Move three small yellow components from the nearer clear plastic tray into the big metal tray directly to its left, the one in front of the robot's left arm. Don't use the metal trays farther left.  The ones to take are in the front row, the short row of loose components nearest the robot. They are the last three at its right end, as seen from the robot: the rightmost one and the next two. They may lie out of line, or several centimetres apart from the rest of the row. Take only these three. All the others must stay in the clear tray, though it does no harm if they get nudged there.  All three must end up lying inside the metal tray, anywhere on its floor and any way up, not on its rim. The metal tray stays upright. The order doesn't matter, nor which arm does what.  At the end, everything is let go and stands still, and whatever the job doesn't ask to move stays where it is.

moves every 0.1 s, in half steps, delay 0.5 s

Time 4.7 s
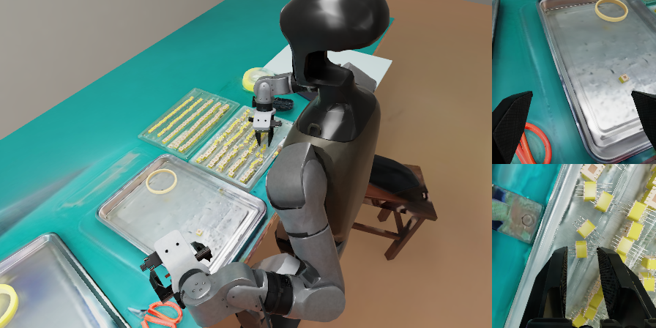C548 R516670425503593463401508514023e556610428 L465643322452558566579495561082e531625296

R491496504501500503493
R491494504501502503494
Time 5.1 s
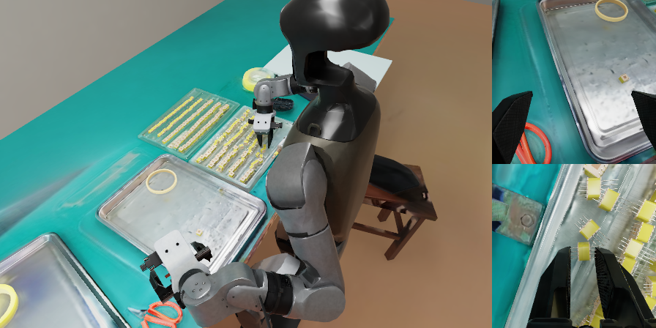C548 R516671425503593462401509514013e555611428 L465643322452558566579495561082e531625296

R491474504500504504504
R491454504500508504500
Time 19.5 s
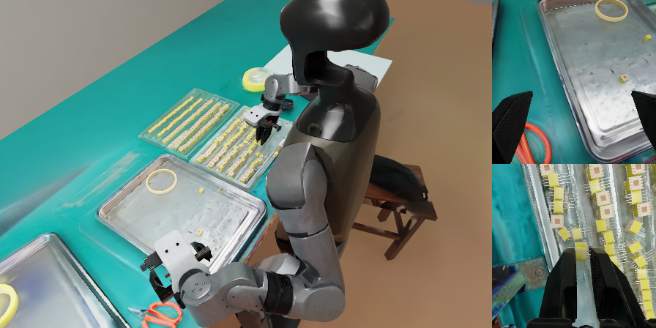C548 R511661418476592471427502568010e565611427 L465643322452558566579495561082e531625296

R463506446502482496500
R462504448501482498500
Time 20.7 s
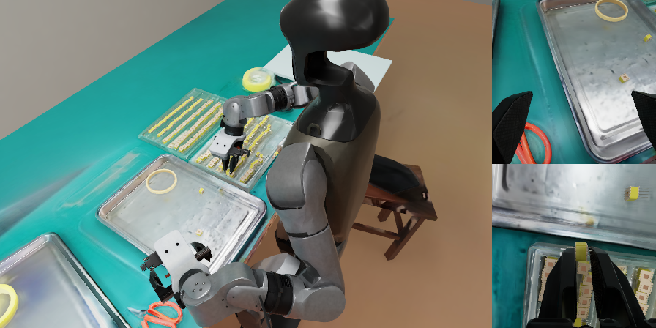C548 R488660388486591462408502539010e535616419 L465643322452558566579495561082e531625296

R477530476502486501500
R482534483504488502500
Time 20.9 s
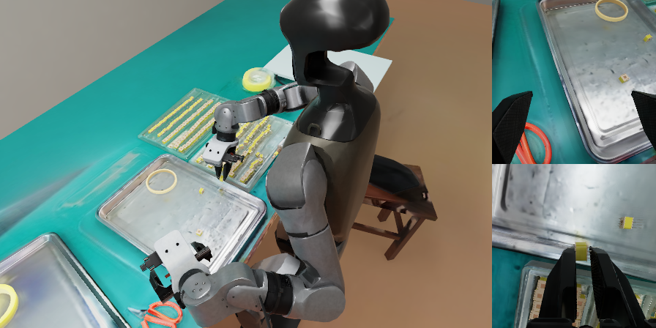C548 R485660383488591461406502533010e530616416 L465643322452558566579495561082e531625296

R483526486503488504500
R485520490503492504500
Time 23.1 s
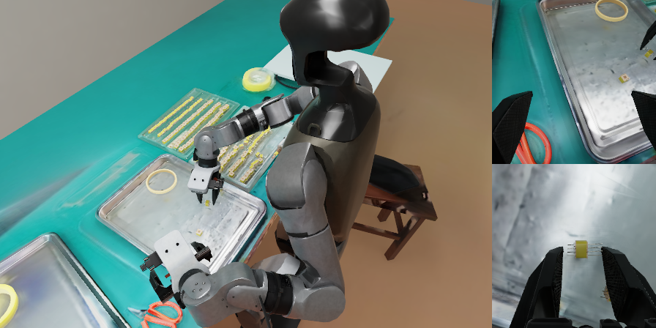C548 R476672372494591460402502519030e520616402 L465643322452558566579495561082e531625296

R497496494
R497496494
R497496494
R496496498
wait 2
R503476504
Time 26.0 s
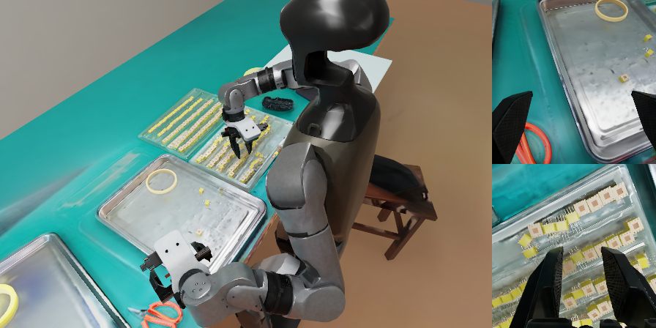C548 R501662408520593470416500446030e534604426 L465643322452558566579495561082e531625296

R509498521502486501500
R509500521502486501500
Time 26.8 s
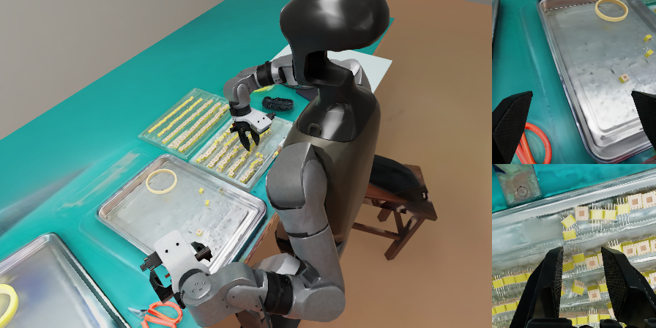C548 R507662416526593476429501429030e533602426 L465643322452558566579495561082e531625296

R501498507
R501498507
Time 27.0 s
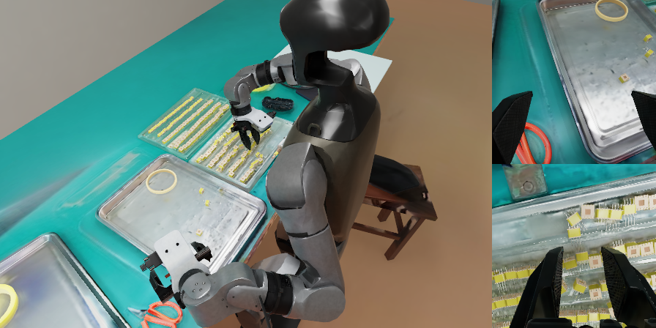C548 R507662418526594478433501425030e532601426 L465643322452558566579495561082e531625296

R501498507
R500498504
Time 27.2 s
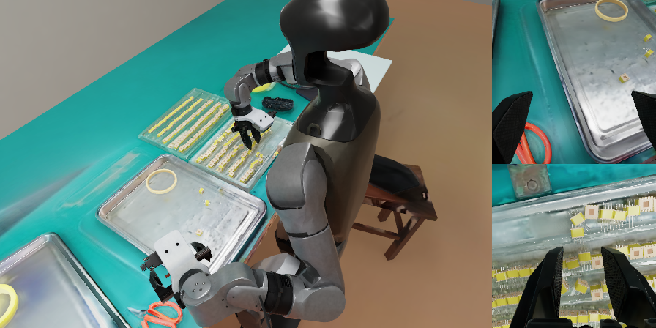C548 R507662418527594478434501425030e532601426 L465643322452558566579495561082e531625296

R500498504
R499498506
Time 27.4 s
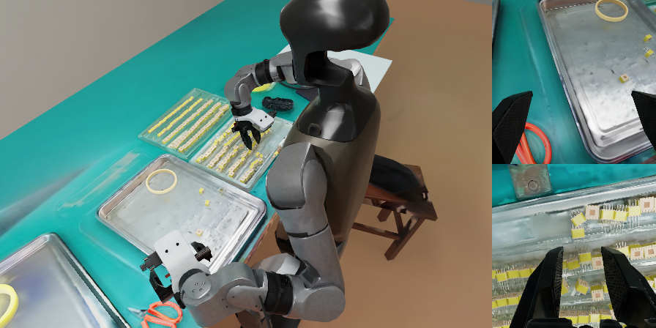C548 R508662418527594478434502425030e532601426 L465643322452558566579495561082e531625296

R499498506
R499498506
R500498504
R500498504
hold
R500498504
R506512501
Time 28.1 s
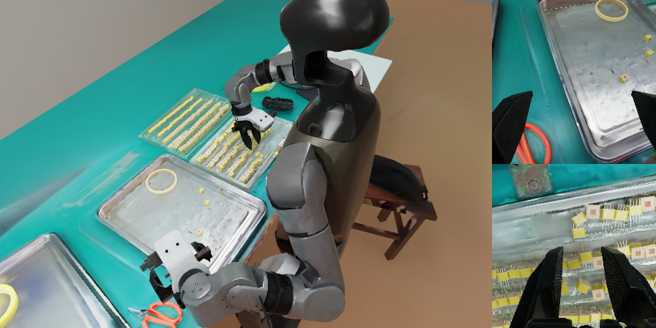C548 R508663418527594478433502425030e532601426 L465643322452558566579495561082e531625296

R514524496
R515534497
R510534499
R504530500
R504526502
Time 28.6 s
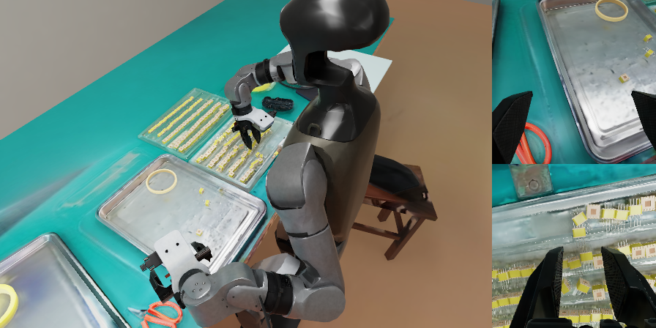C548 R508663418527594478433501426030e532601426 L465643322452558566579495561082e531625296

R503518504
R504514505
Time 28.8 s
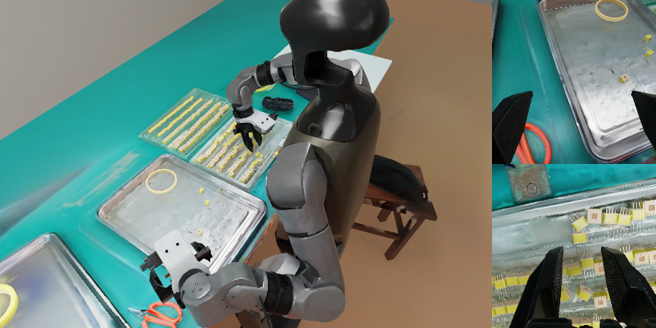C548 R509665417527594477433501426030e532602426 L465643322452558566579495561082e531625296

R503508504500502500494
R504506502498502499494
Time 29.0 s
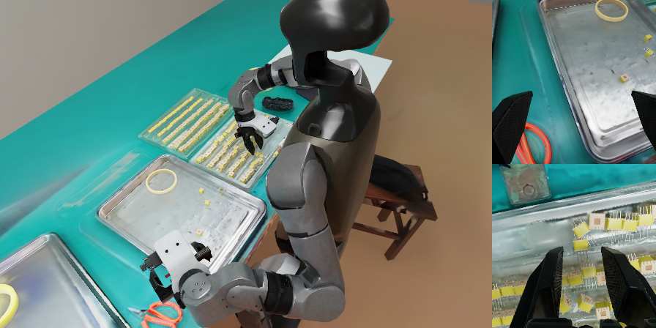C548 R510668416526594477433501426030e532604425 L465643322452558566579495561082e531625296

R504504502498502499488
R504502502501502498488
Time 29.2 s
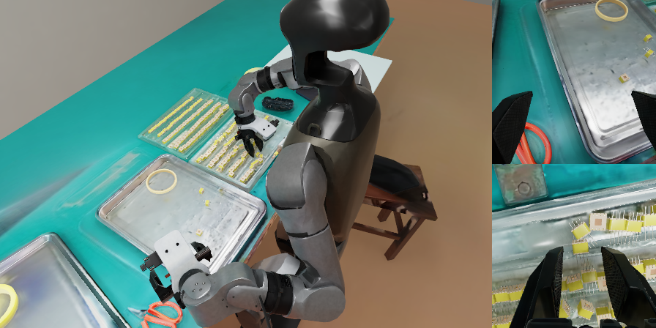C548 R510670416526594478433501426030e532604425 L465643322452558566579495561082e531625296

R504502502501502498489
R504502502501502498492
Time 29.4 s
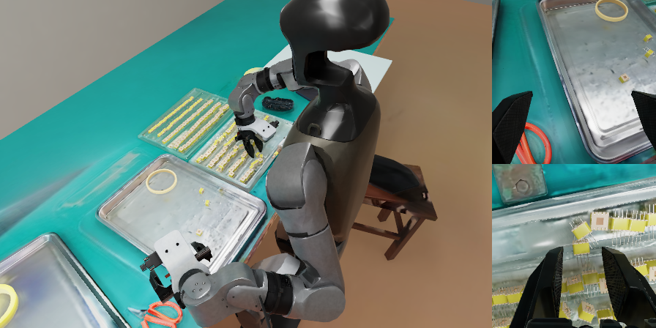C548 R510671417526594478433501426029e532605424 L465643322452558566579495561082e531625296

R504502502500504500493
R504502502500504500494
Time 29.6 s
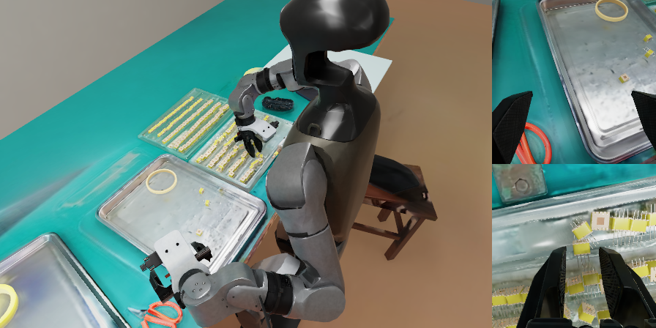C548 R510671417526594477433501426023e532605424 L465643322452558566579495561082e531625296

R504502502498504499495
R504502502499502497504
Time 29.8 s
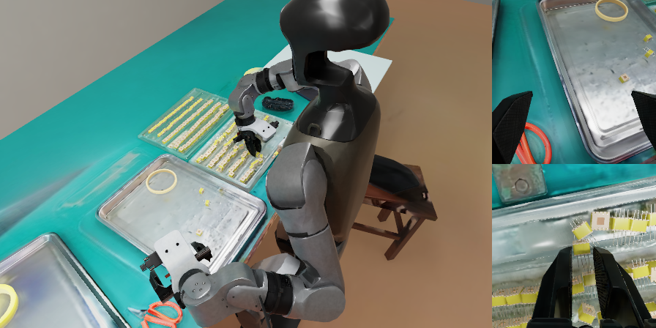C548 R510671416526594477433501426014e531605424 L465643322452558566579495561082e531625296

R504480502499506497500
R500458500500508500500
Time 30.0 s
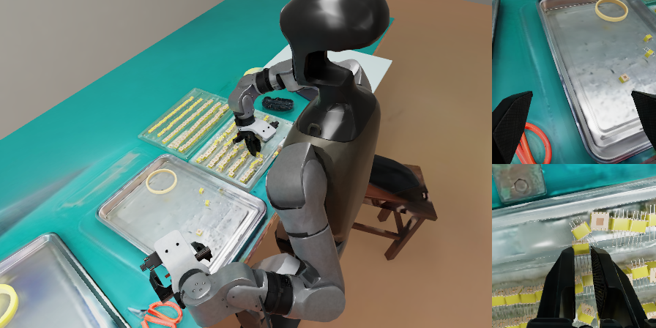C548 R510671416526594478433501426011e531605424 L465643322452558566579495561082e531625296

R488442489497524501500
R477438479496536500500
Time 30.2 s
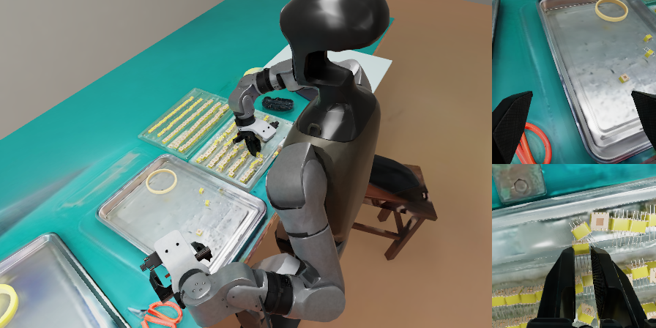C548 R510671416526594478433501426011e532605424 L465643322452558566579495561082e531625296

R480458478496530500500
R489480487497516501500
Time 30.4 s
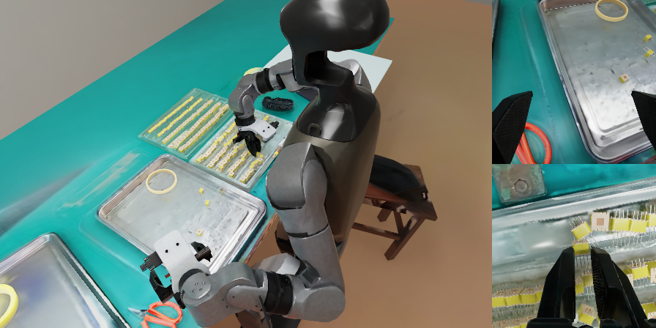C548 R510670417527594477432502426011e532604425 L465643322452558566579495561082e531625296

R494494494
R496496503
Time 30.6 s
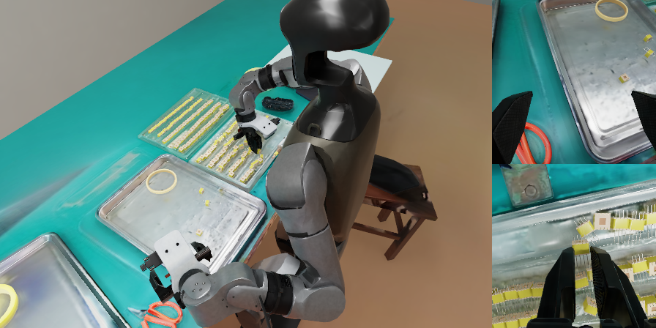C548 R510667417526594477430502428011e534603426 L465643322452558566579495561082e531625296

R496496503
R496496503
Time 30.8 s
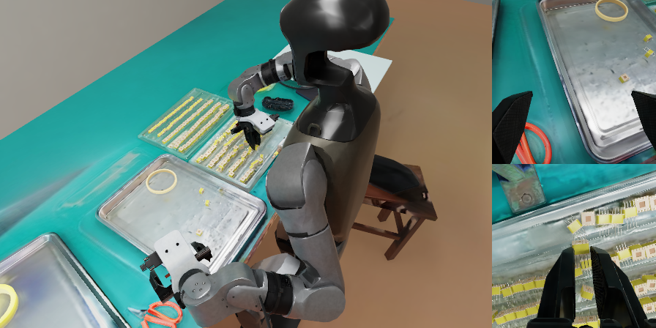C548 R508661415523594473422502437011e536600428 L465643322452558566579495561082e531625296

R496496503
R496496503
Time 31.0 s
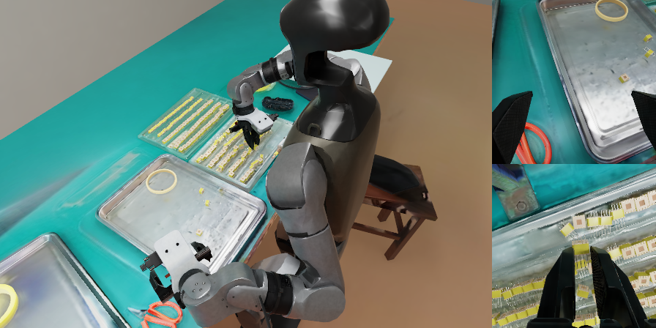C548 R508661414523593473422501438011e536599429 L465643322452558566579495561082e531625296

R496496503
R496496503
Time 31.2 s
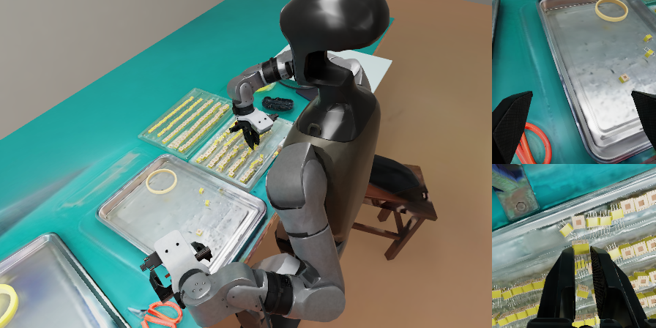C548 R508661414523593473422501438011e536599429 L465643322452558566579495561082e531625296

R496496503
R496496503
R496496503
R496498503
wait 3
R485500478498516499500
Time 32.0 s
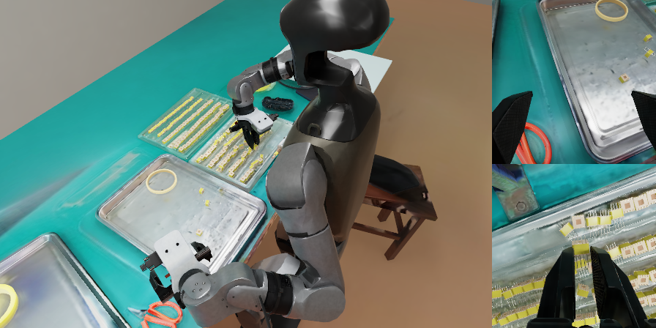C548 R508661414523594473421501439011e537599429 L465643322452558566579495561082e531625296

R468500458496532500500
R456500438496540500500
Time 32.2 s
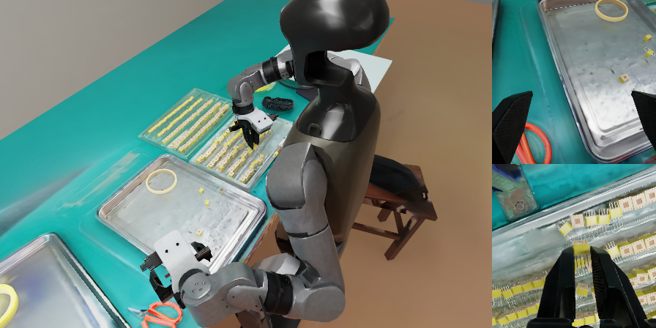C548 R508661414522594473421501439011e537599429 L465643322452558566579495561082e531625296

R448500431496540498500
R459500441498530499500
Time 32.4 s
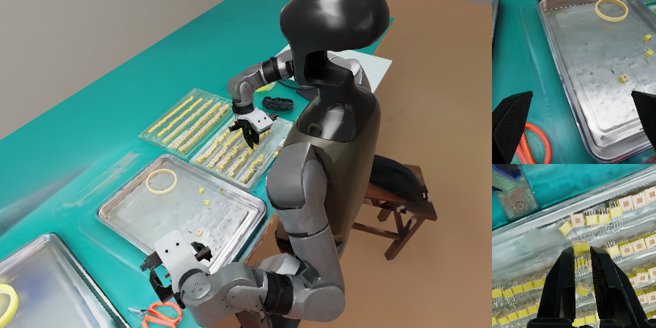C548 R508660415522594472421501439011e537599429 L465643322452558566579495561082e531625296

R455500444498532499500
R453498440498534499500
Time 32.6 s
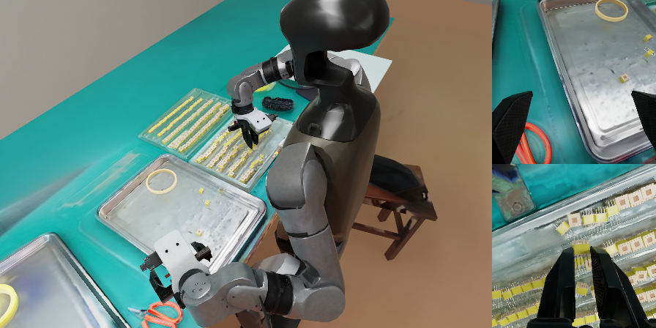C548 R506660413521593471418501443011e536599429 L465643322452558566579495561082e531625296

R455498444498530499500
R456498447498532499500
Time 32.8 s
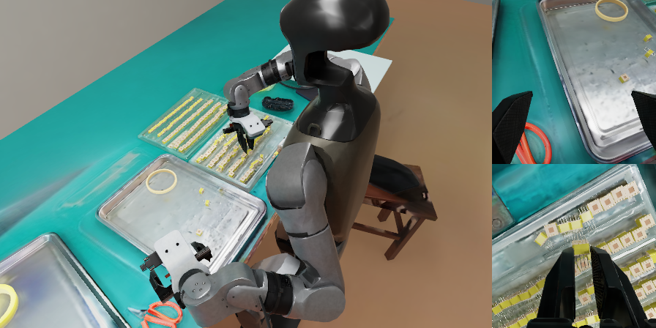C548 R502660408517593468412501453011e535600428 L465643322452558566579495561082e531625296

R453498440497534501500
R457498445497530501500
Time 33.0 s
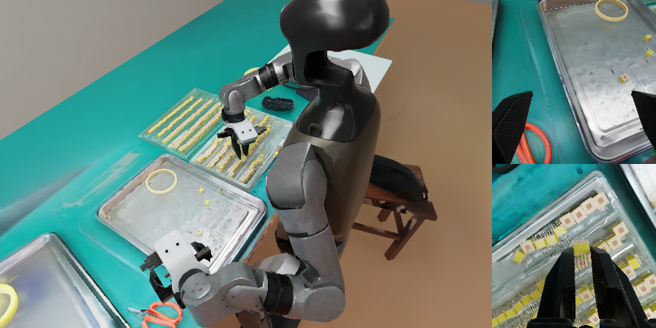C548 R498661402514593466407501464011e533601427 L465643322452558566579495561082e531625296

R456500447500532500500
R454502446500532500500
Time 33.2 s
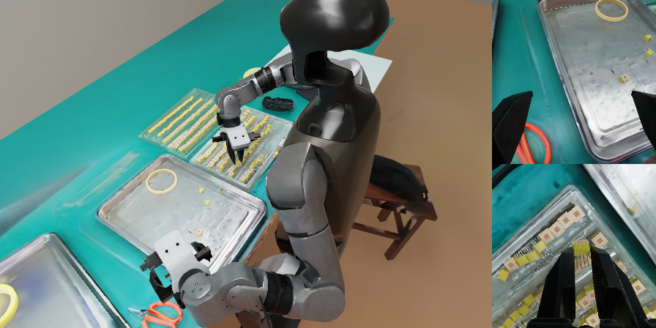C548 R495661397512592464404501471011e531602425 L465643322452558566579495561082e531625296

R454502450500530500500
R466516466500528500500
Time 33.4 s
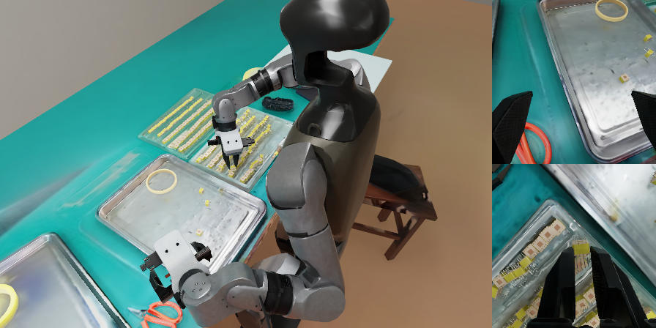C548 R491661392509592462402501480011e529602423 L465643322452558566579495561082e531625296

R475526480500528500500
R482530483499524502500
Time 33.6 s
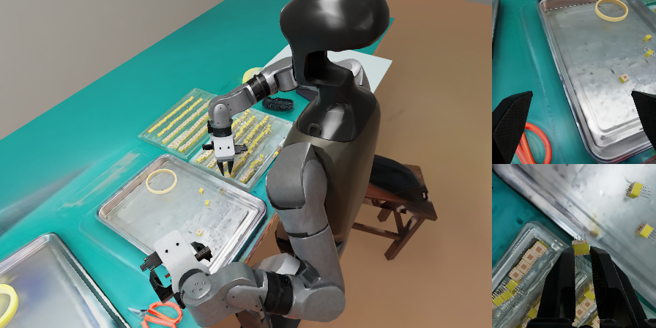C548 R487661387505592461400501491011e525604420 L465643322452558566579495561082e531625296

R487528486500518500500
R491522488500514500500
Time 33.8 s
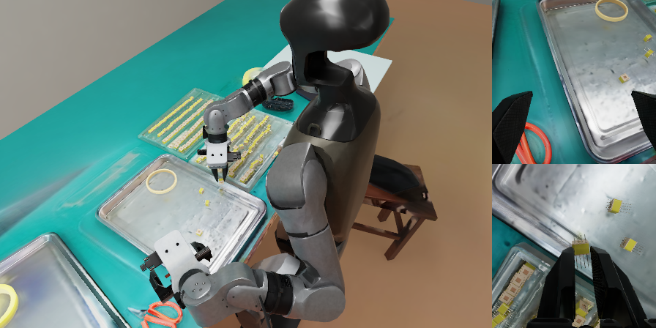C548 R483661380502592460400502500011e522605417 L465643322452558566579495561082e531625296

R493520492500508500500
R497518494
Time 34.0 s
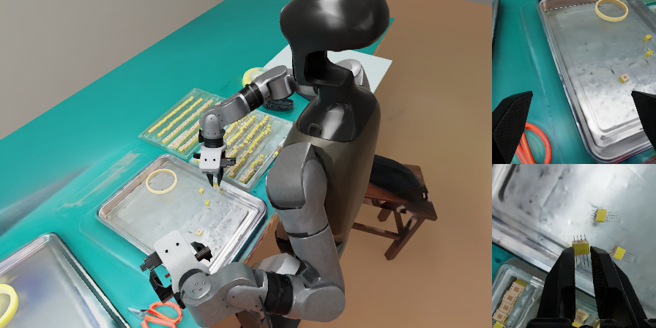C548 R480663378498592460400501508011e521606414 L465643322452558566579495561082e531625296

R498518495
R499518493
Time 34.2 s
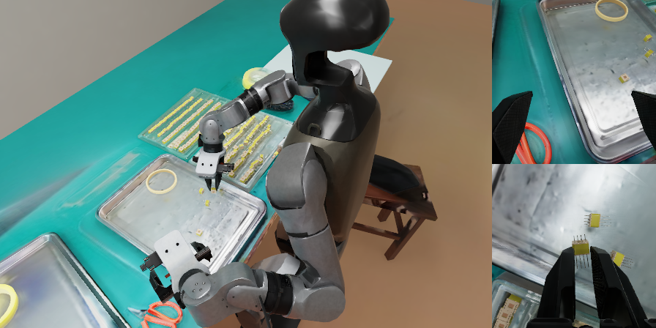C548 R479666377496592460401501514011e520608412 L465643322452558566579495561082e531625296

R501520494
R500516496
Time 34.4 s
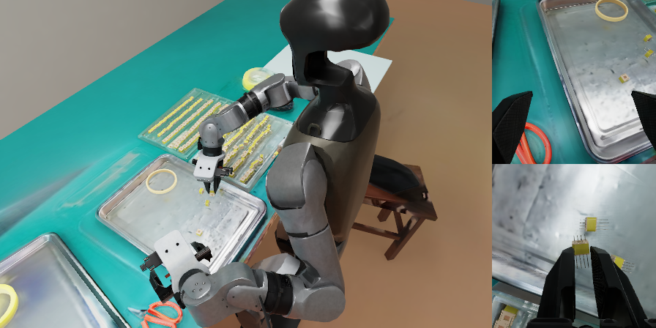C548 R479667377495592460402502517011e520609411 L465643322452558566579495561082e531625296

R502510496502496501519
R502506496502496501519
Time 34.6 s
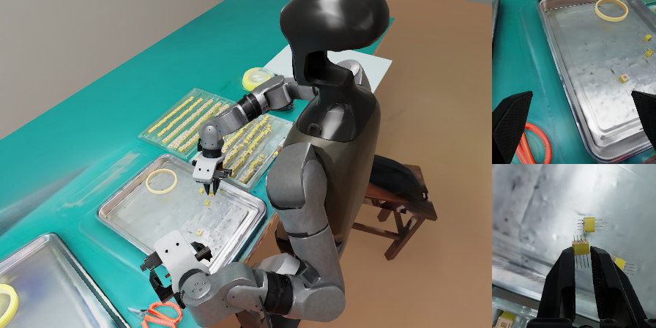C548 R478668376494591460402502519011e520610410 L465643322452558566579495561082e531625296

R503504495500496500513
R502504496
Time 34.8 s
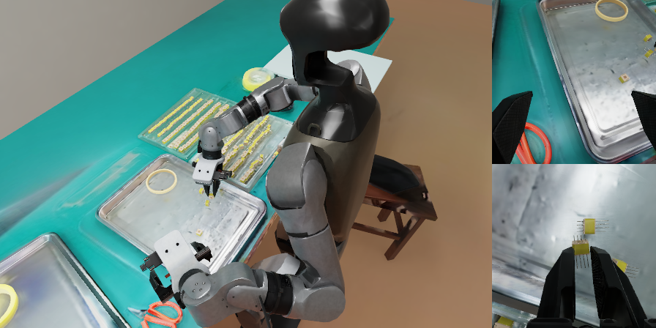C548 R478670376494591460402502519011e520610410 L465643322452558566579495561082e531625296

R503504495
R503502495
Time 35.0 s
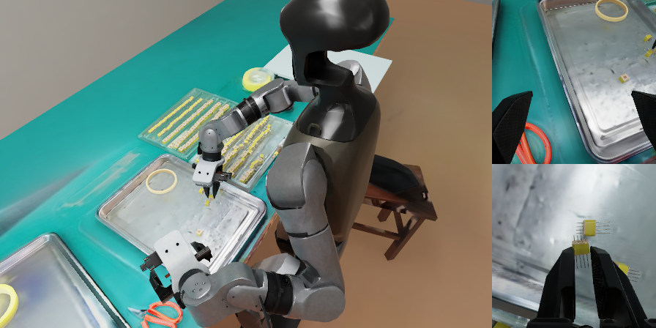C548 R478671376494591460402502519017e520611409 L465643322452558566579495561082e531625296

R504502493
R504502493
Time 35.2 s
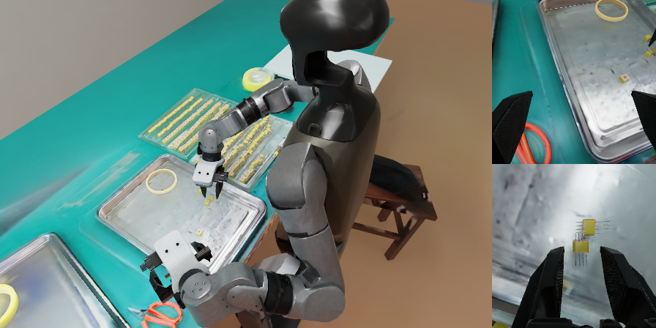C548 R478671376494591460402502518029e520611409 L465643322452558566579495561082e531625296

R504502493
R503502495
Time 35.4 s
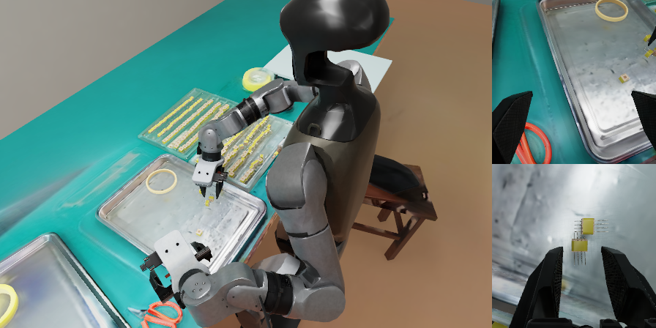C548 R478671376494591460402502519030e520611409 L465643322452558566579495561082e531625296

R503502495
R504502493
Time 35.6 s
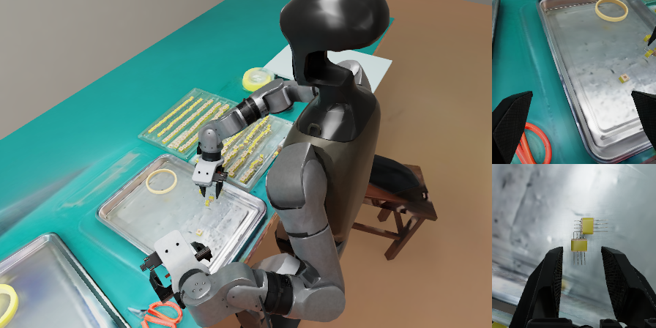C548 R478671376494591460402502518030e520611409 L465643322452558566579495561082e531625296

R503502495
R503502495
R503502495
R504502493
R503502495
R503502495
R503502495
R503502495
R505480498
R508458502
R514432512
R517418516
R518424512
R519436508
R512462504
